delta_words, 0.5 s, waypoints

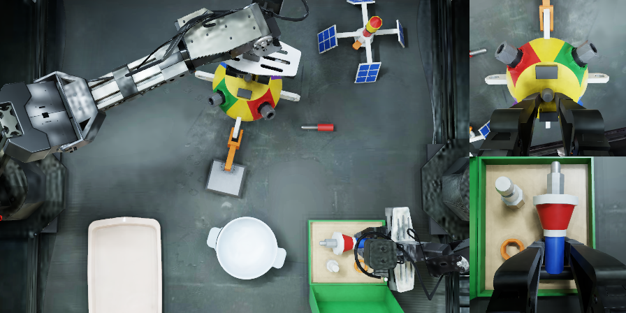R 243 887 -108, -58 82 -1, -2 0 100, 19. L 15 772 208, -1 100 0, -97 -1 25, 16. Camera 907, -1 100 8, 100 1 0

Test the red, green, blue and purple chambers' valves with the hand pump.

R up 2 tipaway 0 close 19 L right 0 tipaway 0 close 2
